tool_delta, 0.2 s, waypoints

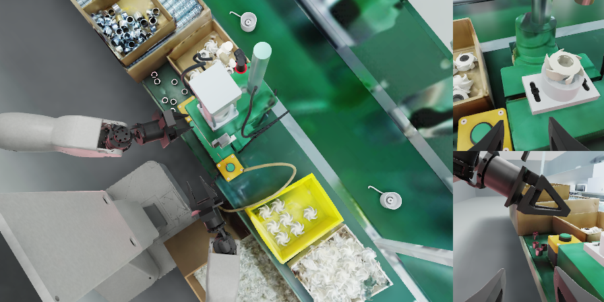R -102 1006 14, -43 -15 89, 90 1 44, 39. L -123 978 195, 83 47 32, 35 1 -94, 37. Camera 1117, -1 99 11, 100 1 0

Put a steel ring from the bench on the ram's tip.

R500500500500501500501 L456410447510449490501
